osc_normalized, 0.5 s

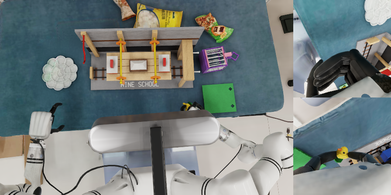R 292 -199 55, 55 13 -83, 32 88 35, 23, tips 2 101 117, -13 123 146, -18 70 92, -34 75 80, -51 77 69. L 299 355 141, 30 -50 -81, 91 -10 39, 88, tips 2 77 136, 15 155 146, 20 69 88, 37 74 78, 53 78 69. Camera 193 3 1127, 15 -1 -99, -10 -100 0

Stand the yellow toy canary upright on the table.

[0.006, -0.053, 0.033, 0.565, 0.287, -0.257, 0.75, 0.000, 0.000, 0.000, 0.000, 0.000, 0.000, 0.000, 0.000, 0.000, 0.000, 0.000, 0.000, 0.000, 0.000, 0.000, 0.000, 0.000, 0.000, 0.000, 0.000, 0.000, -0.81, 0.000, 0.000, 0.000, 0.000, 0.000, 0.000, 0.000, 0.000, 0.000, 0.000, 0.000, 0.000, 0.000, 0.000, 0.000]
